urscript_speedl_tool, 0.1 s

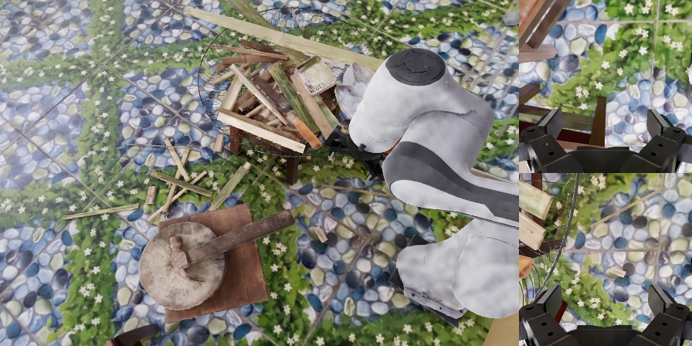R 196 649 285, 0 100 1, 80 1 -60, 85. L -127 669 -169, 1 100 -3, 79 -2 -61, 85. Camera 987, -2 92 38, 100 2 0

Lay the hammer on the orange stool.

speedl(in_tool([-0.074, -0.042, -0.049, 0.01, 0.00, -0.70]), a=5) # right
rq_move(0) # right
speedl(in_tool([0.000, 0.000, 0.000, 0.00, 0.00, 0.00]), a=5) # left
rq_move(0) # left
